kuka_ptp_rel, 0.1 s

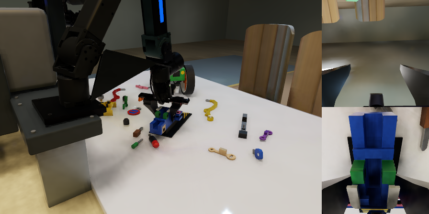R joints 15 124 45 2 0 -14, 310 -165 48, 19 9 -98, -46 89 -1, 52. L joints 2 -2 0 -1 1 0, 249 254 357, 100 1 -3, -1 100 3, 85. Camera -146 -737 383, 56 74 -37, 79 -61 0

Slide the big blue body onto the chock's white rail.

R: PTP_REL {A1 0.28, A2 0.69, A3 1.65, A4 -0.93, A5 0.07, A6 0.27}
R: GRIP(52.6)
